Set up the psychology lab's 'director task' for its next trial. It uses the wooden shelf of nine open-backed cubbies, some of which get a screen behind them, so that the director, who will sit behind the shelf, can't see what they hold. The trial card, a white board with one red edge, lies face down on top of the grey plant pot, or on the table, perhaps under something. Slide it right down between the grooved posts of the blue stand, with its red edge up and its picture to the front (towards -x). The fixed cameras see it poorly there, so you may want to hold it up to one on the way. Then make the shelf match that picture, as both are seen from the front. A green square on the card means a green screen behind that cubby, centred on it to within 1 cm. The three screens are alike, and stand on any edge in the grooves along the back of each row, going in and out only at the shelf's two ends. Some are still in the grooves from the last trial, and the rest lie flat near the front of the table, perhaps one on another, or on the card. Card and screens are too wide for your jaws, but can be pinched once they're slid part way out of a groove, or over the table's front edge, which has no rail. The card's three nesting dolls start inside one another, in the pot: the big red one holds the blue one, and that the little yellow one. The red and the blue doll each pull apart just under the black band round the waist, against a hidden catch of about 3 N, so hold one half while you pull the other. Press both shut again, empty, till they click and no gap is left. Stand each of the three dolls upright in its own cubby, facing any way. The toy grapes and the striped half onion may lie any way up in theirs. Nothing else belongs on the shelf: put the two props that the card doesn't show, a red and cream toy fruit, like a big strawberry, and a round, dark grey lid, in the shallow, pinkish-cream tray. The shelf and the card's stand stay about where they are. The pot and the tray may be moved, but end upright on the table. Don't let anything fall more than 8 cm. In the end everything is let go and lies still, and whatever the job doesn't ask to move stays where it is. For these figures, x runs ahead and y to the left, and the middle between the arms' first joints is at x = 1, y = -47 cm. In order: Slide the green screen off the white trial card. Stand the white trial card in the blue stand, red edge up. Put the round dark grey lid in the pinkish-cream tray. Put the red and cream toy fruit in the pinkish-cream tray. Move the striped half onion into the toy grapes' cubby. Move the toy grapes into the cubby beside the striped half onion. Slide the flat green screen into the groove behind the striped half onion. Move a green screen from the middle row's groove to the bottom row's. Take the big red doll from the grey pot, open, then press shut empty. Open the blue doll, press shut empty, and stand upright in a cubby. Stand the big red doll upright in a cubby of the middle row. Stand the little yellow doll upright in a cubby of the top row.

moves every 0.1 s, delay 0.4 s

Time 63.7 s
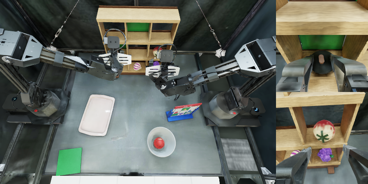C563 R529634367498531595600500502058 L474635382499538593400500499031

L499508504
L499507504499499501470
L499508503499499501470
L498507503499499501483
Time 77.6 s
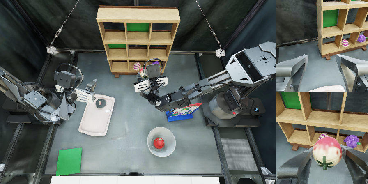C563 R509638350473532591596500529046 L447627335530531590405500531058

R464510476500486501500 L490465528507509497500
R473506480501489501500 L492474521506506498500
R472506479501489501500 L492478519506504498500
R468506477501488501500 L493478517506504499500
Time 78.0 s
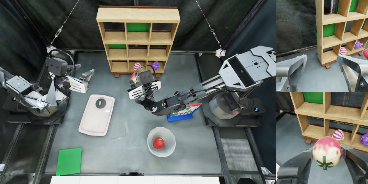C563 R499641344461532587591500541046 L445617342539527588409501541060

R464508474500486501500 L492476519506505499500
R473506480500489501500 L494483515505504499500
R473505479501489501500 L497490509504501500500
R469506476501487501500 L499495504503500500500
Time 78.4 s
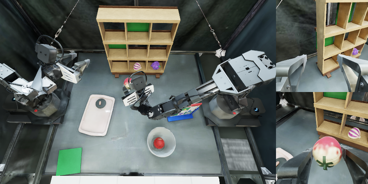C563 R489645337450531581585500553046 L442609348548522585413502549060

R465508472500485501500 L499497503503499501500
R474504477500489501500 L500497503503499501500
R475504477501489501500 L500497503503499501500
R471505475501487501500 L500498503502499501500
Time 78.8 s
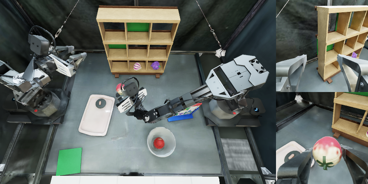C563 R479648331440531573577500563046 L441604352553519583416502554060

R466507471500485501500
R475504478500489501500
R475504477500489501500
R471504473500487501500
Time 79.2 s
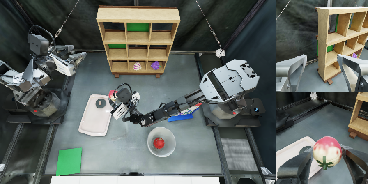C563 R470651323430531565568500573046 L441604352553518583416501553060

R467506469500485501500
R477502477500489501500
R477502476500489501500
R473503473500487501500
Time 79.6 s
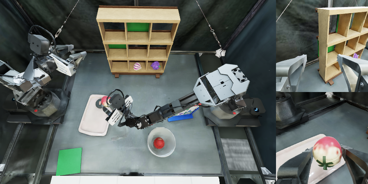C563 R461654316422531554557500582046 L440603353552517583415501553060

R469505468500485501500
R475513475500488502500
R482517483499492502500
R488515489500494501500
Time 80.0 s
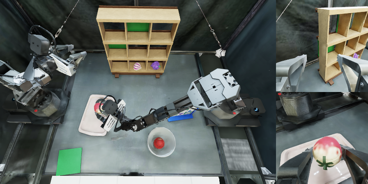C563 R453658308415532542545499589046 L441604353552517583415501553060

R493513495500497501500
R495510497
R496508499
R497504500
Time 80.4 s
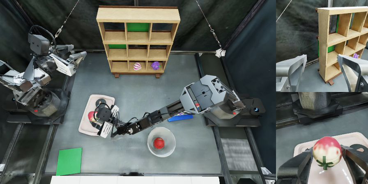C563 R446665300411532531533500595046 L441604353552517583415501553061

R497501502
R497500501
R497500500
R497499501
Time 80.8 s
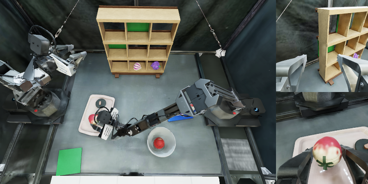C563 R445671299410533529530499595046 L441604353552517583415501553061

R497499501
R497500500
R497497501
R498498501
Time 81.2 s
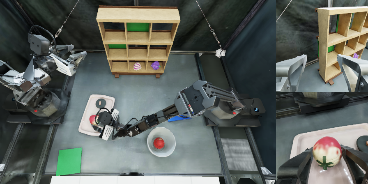C563 R445674298410533529530499595046 L441604353552517583415501553061

R499498500499500501515
R499498501499500501515
R499497501500500501510
R499496501
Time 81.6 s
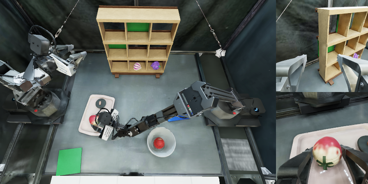C563 R444675298410531529530499595046 L441604353552517583415500553061

R499495501
R499496501
R499496501
R499497500
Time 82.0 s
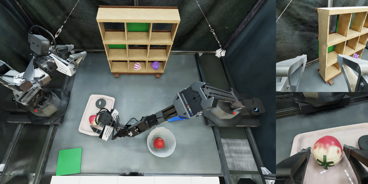C563 R444675298409531529530500595060 L441604353552517583415500553061

R499497501
R499497501
R499498501
hold
R499497501
R499497501
R500498500
R499497500
R500498500
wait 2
R508494497
R516490493
R524480490
R528470486
R530461494499502499500
R530456505499506499500
R526471521499511498500
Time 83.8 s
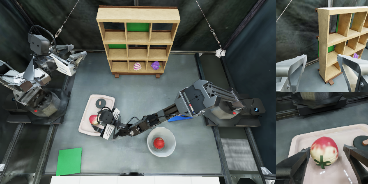C563 R447672300410531530532500595060 L441604353552517583415500553061

R523489532498514498500
R521502535498515497500
R522507538499515497500
R523508540499516497500
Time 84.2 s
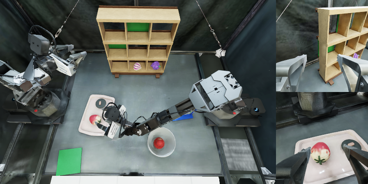C563 R455658301411530534537501593060 L441604353552517583415500553061

R522509536500515497500
R523511534500516497500
R525511535500516497500
R525512532500515497500
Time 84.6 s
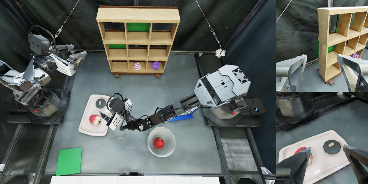C563 R462656312419532549552503585060 L441604353552517583415500553061

R526513532500515497500
R527513534500516497500
R526512531500515498500
R527513533500515498500
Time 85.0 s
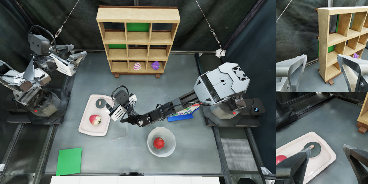C563 R468658324430534563568504573060 L441604353552517583415500553061

R529514533500516497500
R528514532500515496500
R529515532500516496500
R531516532500516496500
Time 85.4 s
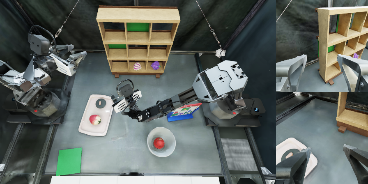C563 R476659336443534575580504559060 L441604353552517583415500553061

R530517530500515496500
R531518531499515496500
R529518528499514496500
R527518525499513496500
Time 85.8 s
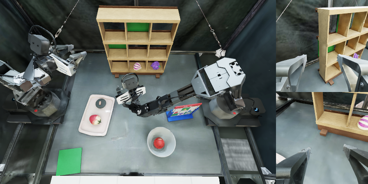C563 R484660347458535584590504543060 L441604353552517583415500553061

R522517519500510495500
R520517515500508495500
R516515511500506496500
R514514510500505496500
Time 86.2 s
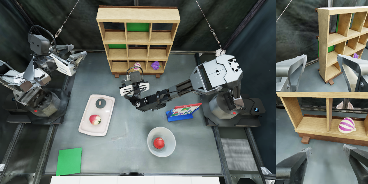C563 R492661357474536589596504526060 L441604353552517583415500553061

R513514508500505496500
R512514508500504496500
R510513507500504497500
R510513506500503497500
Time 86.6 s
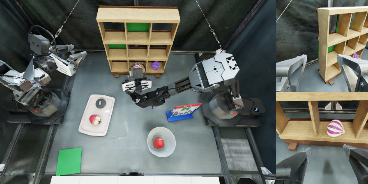C563 R497662363483537591599503517060 L441604353552517583415500553061

R509513507500503497500
R507512504500502497500
R507512503500502497500
R505511501500501497500
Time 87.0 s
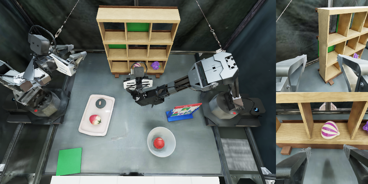C563 R500663365488537592599503512060 L441604353552517583415500553061

R504511500500500497500
R503511500500500497500
R503511500500500497500
R503508500
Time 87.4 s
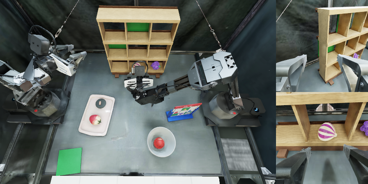C563 R501663367491537592600503509060 L441604353552517583415500553061

R502506500
R501503500
hold
hold
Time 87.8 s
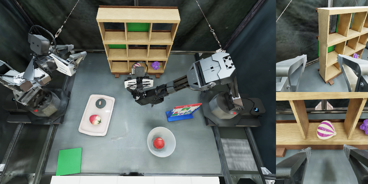C563 R502665367492537592600501509060 L441604353552517583415500553061

hold
hold
hold
hold
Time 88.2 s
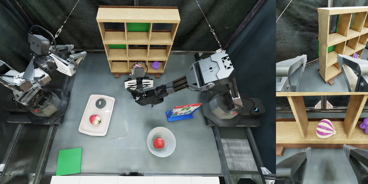C563 R502666367492537592600500509060 L441604353552517583415500553061

hold
R500500509
R500500517500502500500
R500500524
R498500527500503500500
R496499524
R496500521
R496499516
R496500512
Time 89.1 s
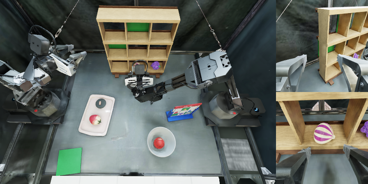C563 R503667372495538592600500506060 L441604353552517583415500553061

R496499510
R497499510
R497498511
R498498509
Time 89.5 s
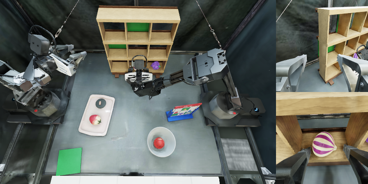C563 R503667379496538592600500504060 L441604353552517583415500553061

R498499510500500500491
R500500511500501500491
R499499509500501500494
R499499506
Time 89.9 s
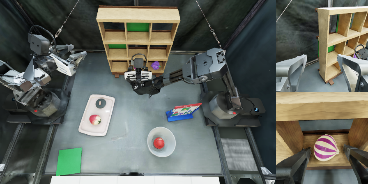C563 R502667381495538592600501505060 L441604353552517583415500553061

R500499504
R500499504
R499499503
R500499504
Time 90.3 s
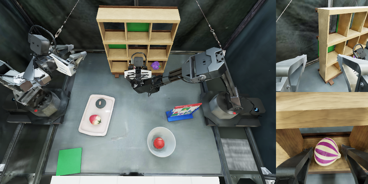C563 R502668384496538592600501504052 L441604353552517583415500553061

R500499503
R500499502
R500499502
hold
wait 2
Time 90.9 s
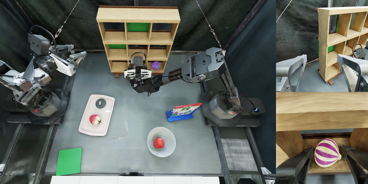C563 R501668384496538592600500504051 L441604353552517583415500553061

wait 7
R500499501501500500495
R501500501500500500495
R500500500500500500494
R499502495500499499494
R499501494500499499494
R499501495500499499494
R499501495500499500494
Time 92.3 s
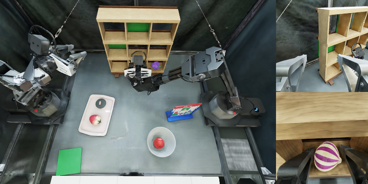C563 R502667386497538593600501503046 L441604353552517583415500553061

R499501495500499500495
R499501495500499499507
R500501496
R501501498
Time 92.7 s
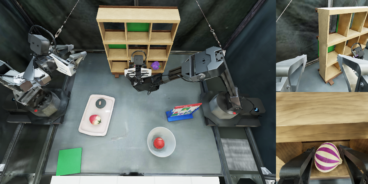C563 R502667386497538593600501503042 L441604353552517583415500553061

hold
hold
hold
hold
